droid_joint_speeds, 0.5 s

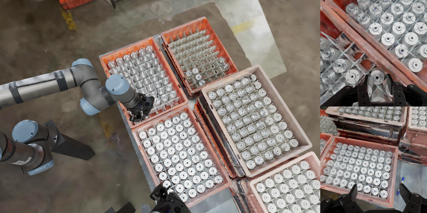R joints -71 -52 -111 -76 82 16, 375 -362 420, 52 2 -85, 0 -100 -2, 88. L joints -103 -93 -103 -63 79 46, 495 4 226, 14 -24 -96, -86 -51 0, 42. Camera 370 -273 1265, 19 24 -95, 78 -63 0

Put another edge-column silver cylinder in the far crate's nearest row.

[0.00, 0.00, 0.00, 0.00, 0.00, 0.00, 0.00, 0.00, -0.01, -0.03, 0.03, 0.00, 0.00, 0.53]
